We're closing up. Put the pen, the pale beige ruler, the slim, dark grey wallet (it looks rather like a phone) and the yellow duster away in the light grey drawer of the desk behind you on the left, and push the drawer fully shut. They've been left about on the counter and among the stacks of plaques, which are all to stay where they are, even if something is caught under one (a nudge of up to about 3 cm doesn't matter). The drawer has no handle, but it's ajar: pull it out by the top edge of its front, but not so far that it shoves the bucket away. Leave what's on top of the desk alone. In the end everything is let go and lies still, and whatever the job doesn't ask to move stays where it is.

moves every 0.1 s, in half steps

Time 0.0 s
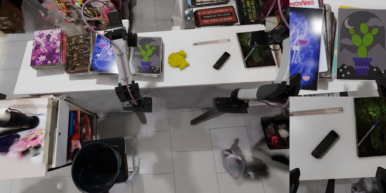C575 R636691373502589546600497501090 L461691378502588548600499498090

L477508483498500502464
L452516467498498506464
L434522453496498508481
L456514460498502506500
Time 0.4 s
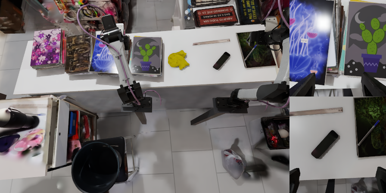C575 R636691373502589546600497501090 L453694374497589546600502503055

L462512462500508506500
L458516458498510504500
L443522447496506506500
L462516462498508504500
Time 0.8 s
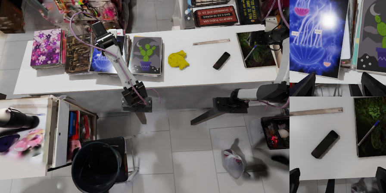C575 R636691373502589546600497501090 L443696367492589544600506505055

L468516462498512504500
L462518458498512504500
L447522449498508506500
L466516462498510504500
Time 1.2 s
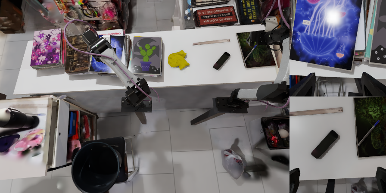C575 R636691373502589546600497501090 L434700360489590542599509506055

L468514466498512504500
L460514466500512504500
L444522455498508504500
L464520470498510502500
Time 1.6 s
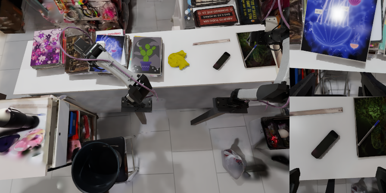C575 R636691373502589546600497501090 L426701354486590541599512507055

L463522474498512502500
L458520470500510504500
L442524457500506504500
L459520472500508502500
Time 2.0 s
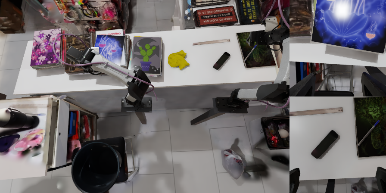C575 R636691373502589546600497501090 L416705346483591538599516507055

L459520476500510504500
L455520472500510504500
L442524461500506504500
L459520472500508502500
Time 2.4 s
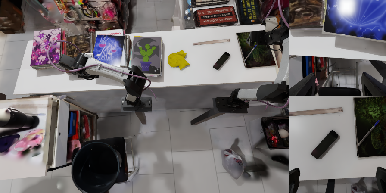C575 R636691373502589546600497501090 L409707341480591536598518507055

L459520476502510504500
L453520472502508506500
L440526461502504506500
L455522474502506502500
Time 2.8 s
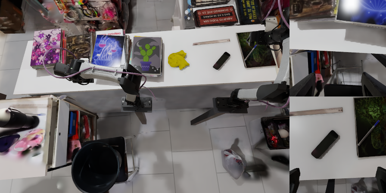C575 R636691373502589546600497501090 L400711335477591534597522507055

L455522476502508504500
L451522475502508506500
L438526465502504508500
L453518476502504506500
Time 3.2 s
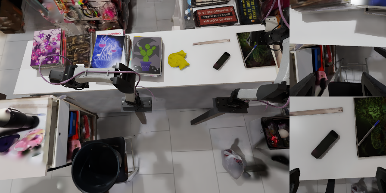C575 R636691373502589546600497501090 L391717328476592532597524506055

L451516475502504508500
L445516473502506508500
L432524462502504508500
L447516473502504506500
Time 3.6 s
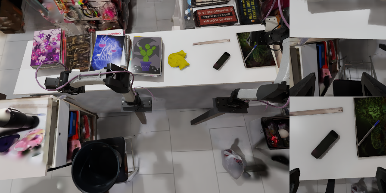C575 R636691373502589546600497501090 L384721323473592530596526506055

R516524509500510500460 L447514475501504510500
R533548520500522500460 L443512473501504512500
R547566526500532500469 L430520462501502512500
R539540524504526500489 L443516471502502508500
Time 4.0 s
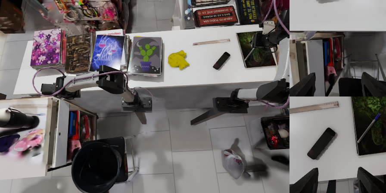C575 R640700374505590542600498493043 L374726316469591528595530507055

R542534532508528498494 L445518471502504508500
R546540536508532498500 L441514471501504510500
R554560537506538500500 L428520460501502510500
R542546530504530500500 L445518471502502508500
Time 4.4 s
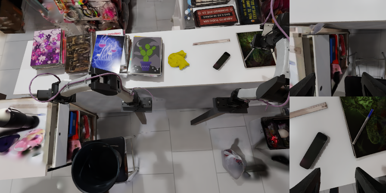C575 R645707377510590542598498482040 L367729311466590527594533507055

R544542532506530498500 L445518471502502508500
R548542537508532498500 L443518471502504508500
R556558537506538498500 L428522460499502510500
R544546530504530500500 L448520469502502508500
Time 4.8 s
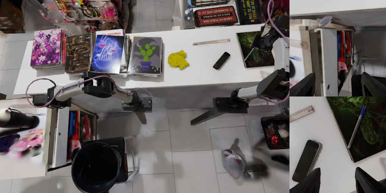C575 R652717381516590540594498466040 L356734305462589524593537507055

R546544530506532498500 L450522469502502506500
R550544535508534498500 L446520467502502508500
R554556533506536498500 L432524460499502510500
R545548526504530498500 L448524469502502506500
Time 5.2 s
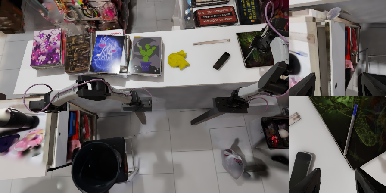C575 R658726385521590537589498454040 L348739299459588523591540507055

R541538524506528498500 L457520476502502504500
R537526524508526496500 L463514480502502504500
R537526522506524498500 L463512480502502506500
R531528516504522498500 L469514480
